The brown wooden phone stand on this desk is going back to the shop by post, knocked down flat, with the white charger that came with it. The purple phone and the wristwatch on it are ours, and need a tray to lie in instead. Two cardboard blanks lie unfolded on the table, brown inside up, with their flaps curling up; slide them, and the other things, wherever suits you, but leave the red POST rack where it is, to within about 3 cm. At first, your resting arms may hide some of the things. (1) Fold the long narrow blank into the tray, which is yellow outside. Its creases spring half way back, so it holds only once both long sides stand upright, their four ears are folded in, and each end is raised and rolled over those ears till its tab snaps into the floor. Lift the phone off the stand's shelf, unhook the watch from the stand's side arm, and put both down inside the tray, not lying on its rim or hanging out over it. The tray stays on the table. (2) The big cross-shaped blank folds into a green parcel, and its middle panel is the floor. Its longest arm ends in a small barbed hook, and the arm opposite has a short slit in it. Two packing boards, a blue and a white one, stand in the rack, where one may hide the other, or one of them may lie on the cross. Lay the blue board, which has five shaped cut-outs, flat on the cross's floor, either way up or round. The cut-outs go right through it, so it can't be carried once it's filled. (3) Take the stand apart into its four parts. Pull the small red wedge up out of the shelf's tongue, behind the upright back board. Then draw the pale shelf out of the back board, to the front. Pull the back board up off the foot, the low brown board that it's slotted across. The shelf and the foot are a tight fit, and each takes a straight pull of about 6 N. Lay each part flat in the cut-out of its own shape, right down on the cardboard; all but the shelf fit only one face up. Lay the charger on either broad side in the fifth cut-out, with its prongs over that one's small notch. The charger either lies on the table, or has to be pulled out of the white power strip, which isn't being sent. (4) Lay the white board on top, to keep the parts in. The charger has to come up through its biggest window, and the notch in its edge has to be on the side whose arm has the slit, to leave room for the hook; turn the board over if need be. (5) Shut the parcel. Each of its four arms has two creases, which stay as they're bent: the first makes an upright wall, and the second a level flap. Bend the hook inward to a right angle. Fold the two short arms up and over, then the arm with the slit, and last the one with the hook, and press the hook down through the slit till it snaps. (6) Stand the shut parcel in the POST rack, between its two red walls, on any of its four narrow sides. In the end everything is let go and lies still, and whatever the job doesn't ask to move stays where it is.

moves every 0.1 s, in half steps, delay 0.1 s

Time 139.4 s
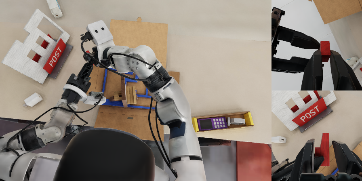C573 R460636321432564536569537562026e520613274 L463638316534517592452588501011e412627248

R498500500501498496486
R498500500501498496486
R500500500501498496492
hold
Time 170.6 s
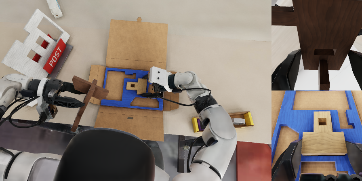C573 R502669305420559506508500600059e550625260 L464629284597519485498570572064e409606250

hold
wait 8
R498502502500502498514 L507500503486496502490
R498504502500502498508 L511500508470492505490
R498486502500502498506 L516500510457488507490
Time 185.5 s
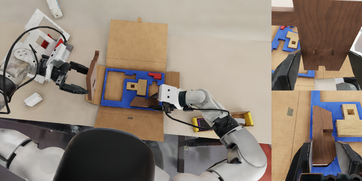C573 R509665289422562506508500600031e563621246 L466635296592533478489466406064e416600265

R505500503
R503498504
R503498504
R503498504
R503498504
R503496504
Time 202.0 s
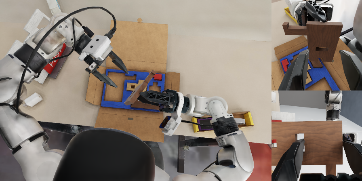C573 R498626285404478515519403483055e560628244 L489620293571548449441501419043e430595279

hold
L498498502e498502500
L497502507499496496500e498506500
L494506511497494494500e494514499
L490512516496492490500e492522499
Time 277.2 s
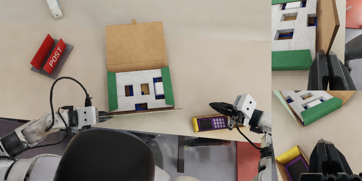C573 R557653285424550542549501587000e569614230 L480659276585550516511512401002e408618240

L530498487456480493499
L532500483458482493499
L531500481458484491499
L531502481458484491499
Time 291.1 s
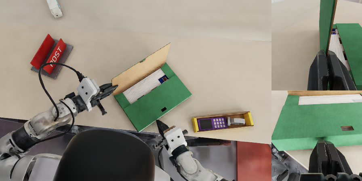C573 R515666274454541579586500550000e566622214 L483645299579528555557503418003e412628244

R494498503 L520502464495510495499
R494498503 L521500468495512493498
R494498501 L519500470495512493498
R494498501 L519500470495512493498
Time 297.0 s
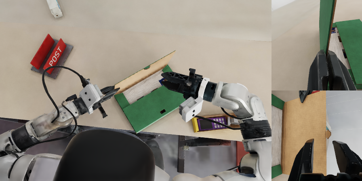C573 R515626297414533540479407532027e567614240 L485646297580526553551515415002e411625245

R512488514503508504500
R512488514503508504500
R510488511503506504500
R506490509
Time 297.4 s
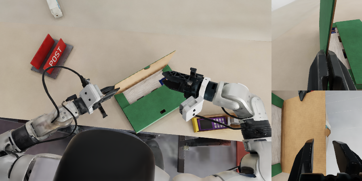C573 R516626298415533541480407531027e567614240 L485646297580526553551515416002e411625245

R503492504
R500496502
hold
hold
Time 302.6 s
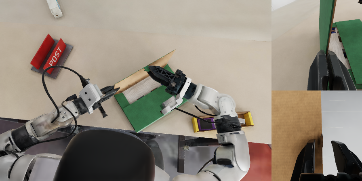C573 R506628306413494549504400495024e559630245 L485646297580526554552515416002e411625245

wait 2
R518502489
R535502480
R552504473
R556502471
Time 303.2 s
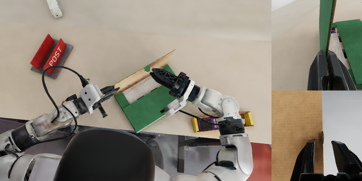C573 R509629304413494548504400495024e561629243 L485646297580526554552515416002e411624245

R564508467 L494500489511502506499
R571512464 L487502480520504513499
R560512472 L486500478523506515499
R557526474495504495491 L487502480525506514499
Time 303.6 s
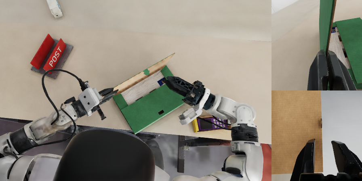C573 R520631298413494548505400495024e563626238 L483646295580526555550521416002e410623243

R557542474492508491491 L484504478527508516499
R557548476492508489495 L484504476527508514499
R550556482490510487483 L484504478527508514499
R546568484487512484483 L484506478529506514499
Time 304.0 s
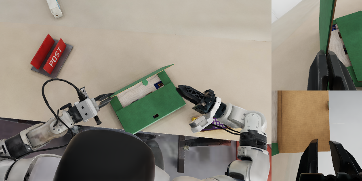C573 R528637294414498551501400498011e565626235 L481647291580525555545537418002e408619239

R546576484485514482494 L482506479529506514499e494476489
R531550491490510487500 L478510475533508517499e494474487
R517526495493506493500 L475512470537510518499
R508510497 L474514466539512518499
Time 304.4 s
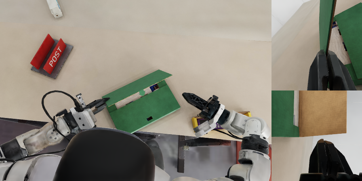C573 R534646292417508556494400505000e565626233 L477648287580523556538554425002e408616236

R508508497 L474514466541512518499
R506506497 L472516466541514518499
R506506497 L472518464541514516499
R504504497 L474518468539512514499
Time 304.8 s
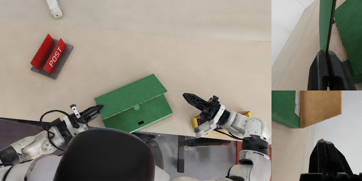C573 R535647292418509556493400506000e565626233 L472651282580518557527574438002e407614232

Re504488499 L477518469532510511499
Re504488499 L482514475526510510499
L489508482515508506499
R496496503 L491508485513506504499
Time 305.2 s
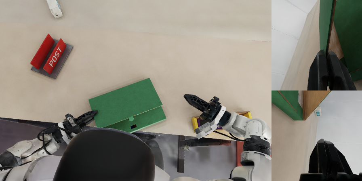C573 R535648291418510557492401507000e565625233 L467654279582514556518586453002e408615229

R498496502 L491510485511504502499
L489512484511504504499
L489510484511504504499
L489510484513504504499
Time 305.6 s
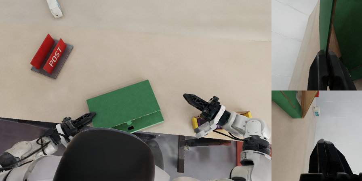C573 R535647292418509557493400506000e565625233 L466655277583512555514590459002e408616228

L490510486511504502499
L494508487504504501499
L498504490
L501502492
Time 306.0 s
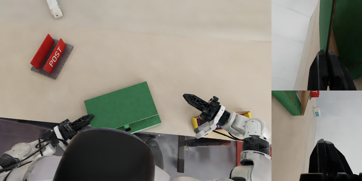C573 R535648292418509557493400507000e565625233 L464656276583510554512593465002e408617227

L501502494
L501502494
L501502494
L501502494
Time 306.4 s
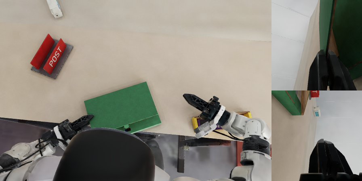C573 R535647292418509557493400506000e565625233 L464656276583510554512593465002e408617227

L503500493
L503500495
L501500496
L501500496
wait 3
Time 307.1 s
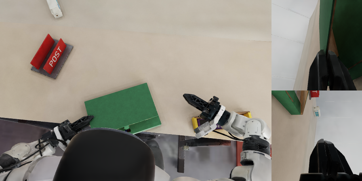C573 R535647292418509557493400506000e566624232 L464656275584510553512593464002e408617227

R473496486497494492500 L500500500500500500514
R449492472496488487500 L500500500500500500511
R429486461493484483500 L500500502500498500507
R423482464495484483500 L499500504500498500512
R421482464493484485500 L498502502500498500512
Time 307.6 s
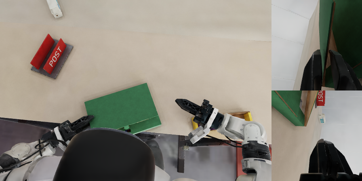C573 R527647286416519550483402510000e567622228 L465656275584510553512593464015e408617227

R421484462493484485500 L498502502500498500507
R423486460491484483500 L485500494
R422490458491484483500 L471498486
R422490458489484484500 L462496480
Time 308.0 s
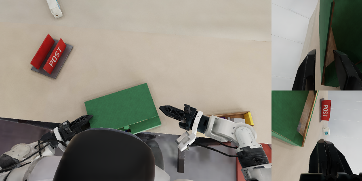C573 R514644280414530541471405510000e568618225 L463656274584510554512592463024e408616227

R422492458489484484500 L464492480
R424492456489484482500 L464492480
R424494456487484482500 L464494480
R426500468487486484500 L473510472517504505512
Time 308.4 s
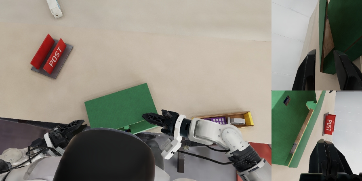C573 R500642273414542530459409511000e568617228 L457656270584510554512592463024e408613226

R428508479488488486500 L484528462528508508512
R450528504490494489500 L492544453538510512520
R471542523491498493500 L497552444539514514514
R494562515495500497500 L499554441539514514521
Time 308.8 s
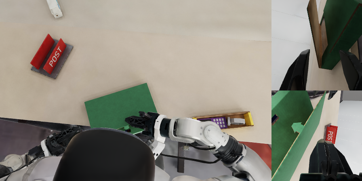C573 R489642272415548523453412511000e566623236 L454660265585504552508598480044e410617222

R505572495 L499554441539514514515
R506552485 L499536458524510510508
R501542484 L498520474509506507500
R501542484 L498506488
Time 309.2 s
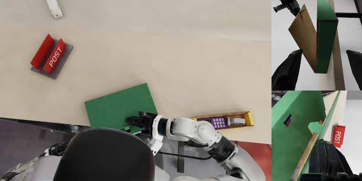C573 R489651272416549523452413513000e564627235 L455667257588499547501600500062e413625219

R503548481 L499504492
R502534486 L499502496
R500530488 L499502496
R498528490e490520489 L499502496
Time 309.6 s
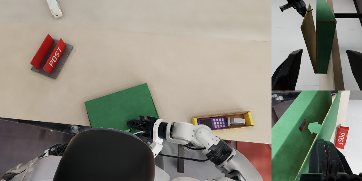C573 R490657270416549523452413512000e563629233 L454667257588500547500600500062e413625219

R498530490e490522489
R499526492
R501524494
R499524494
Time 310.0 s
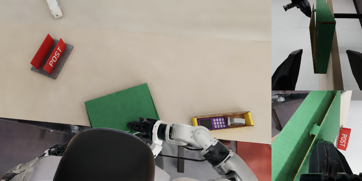C573 R490661270416549523453413512000e562631231 L454667256588500547500600500062e413625219

R499524492
R499522492
R501520492495500495500
R501514492
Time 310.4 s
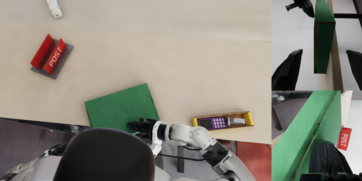C573 R490662270416548523453412511000e562632231 L454667256588500547500600500062e413625219

R499512492
R499512492
R499512492
R501512492
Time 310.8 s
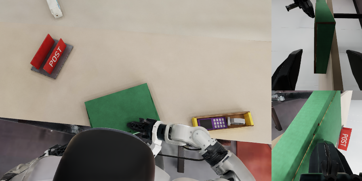C573 R490662270415548523453412512000e562632231 L454667256588500547500600500062e413625219

R501512492
R501510494
R501510494
R501508494
R501508494
R503508493
R503510493
R503510493
R501510494
R501510494
R501510494
R515482491 L520500509
R529454489 L539500516
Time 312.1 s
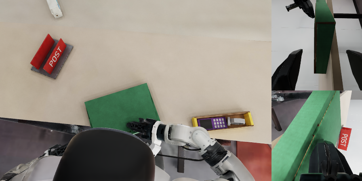C573 R490662270415548523454412512000e562632231 L455667256588500547500600500062e414625219

R533440491500500500500 L548500521
R538438508507508515500 L553498524
R550450522512514522500 L555498527
R553464528511514520500 L551496524
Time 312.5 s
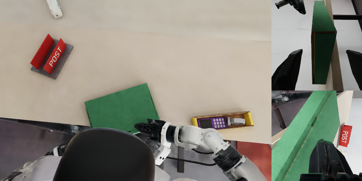C573 R498657268417550524452413515000e566624228 L462668259589501546499600499062e415627219

R559470537515516520500 L540494524500498498500
R565472540515518520500 L536496520
R567476538513518518500 L532494519
R569476539515518518500 L523494515
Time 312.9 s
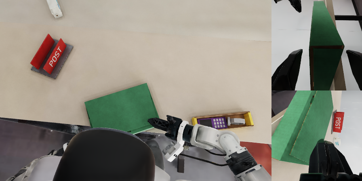C573 R508654273415540535463408515000e568620223 L469668262589501546499600499062e416629218

R571476539515520520500 L514494512
R571480537513520518500 L510494511
R573478537513520518500 L508494509
R575476538513520520500 L505494507
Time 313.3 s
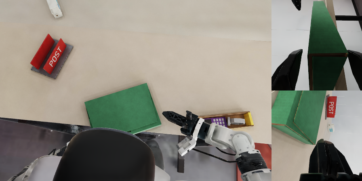C573 R520652279417529547475404514000e568619222 L471669263589502546499600499062e417630219

R571476537515518518500 L505492505
R573476539515520518500 L505492505502498498480
R575476538515520520500 L503494506502498498480
R573478537513520518500 L501498504502500500488
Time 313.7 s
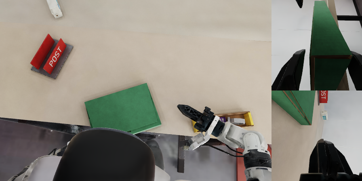C573 R532650284420517557486401510000e567620224 L472668263588501547500600499049e417631219

R546484521508512511500 L500500502500500500477
R522490509503506506500 L500500500500500500479
R507488505505502503500 L500500500500500500487
R503486506505502503500 L500500500500500500487
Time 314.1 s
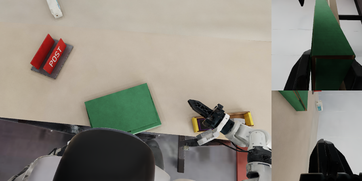C573 R539649287423512563492401509000e567622226 L472668264588500547500600500035e417631219

R503486506507500503500 L500502500500500500487
R501486506507500503500
R503488504
R502494502
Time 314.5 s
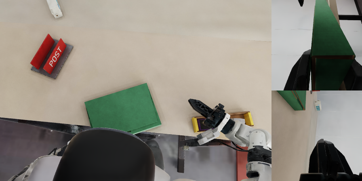C573 R539648288423510563493401507000e567622227 L472668264588500547500600500035e417631219

R502496502
hold
L491480510
L483460521
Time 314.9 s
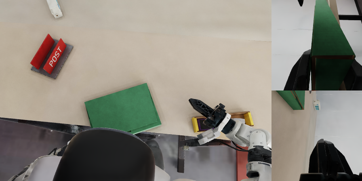C573 R539648288423509563493400507000e567622227 L472667264588500547500600500035e416630219

L476438536
L473426547
L482436539505498493490
L484426541508498489490
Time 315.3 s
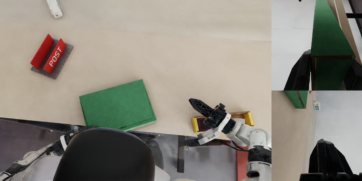C573 R539647288423509563493400506000e567622227 L467662268588507546494600496035e412623221

L483418543508498489490
L486432537509498490490
L490432536505496483490
L487434534498494478490
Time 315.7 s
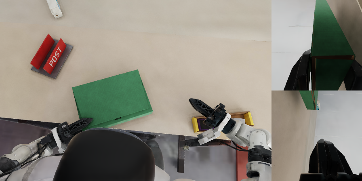C573 R539647288423509563493400506000e567622227 L464654273588506548495600495035e409617225

L482428539489490469490
L480424542483484460490
L482428539483482456490
L484430537483482456490
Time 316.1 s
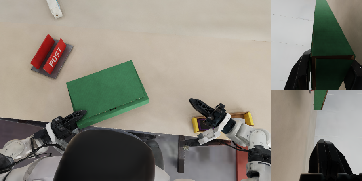C573 R539647288423509563493400506000e567622227 L461648278585502553508598483035e408613227

L483434535483484456490
L483434535483484458490
L481434533483484458490
L481434535483482458490
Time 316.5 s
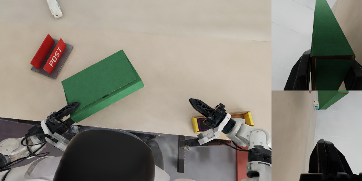C573 R539647288423509563493400506000e567622227 L458642282579496562528591470035e407609229

L481432535483484458490
L485432535483484456490
L483432533483484458490
L483432535483484458490
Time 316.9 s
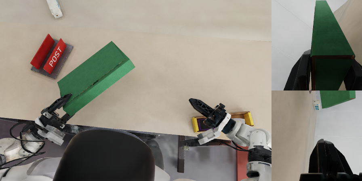C573 R539647288423509563493400506000e567622227 L454636287570493571548578460035e407604231

L483432535485484458490
L485430535487486458490
L485430533487484458490
L487430533485486460490
